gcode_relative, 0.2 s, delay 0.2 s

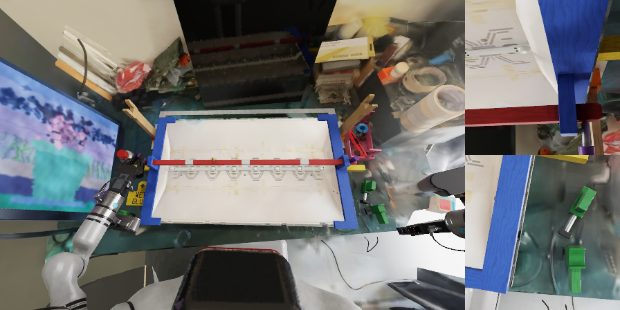R 147 -458 153, -8 -2 -100, 20 -98 1, 36. L 353 348 169, 94 -17 -31, 18 98 2, 13. Camera 146 -4 750, 35 6 -94, 2 -100 -6

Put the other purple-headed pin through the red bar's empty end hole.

T2 G91 G1 X0.0 Y0.1 Z-4.3 A0.0 B0.0 C0.0 S0.0
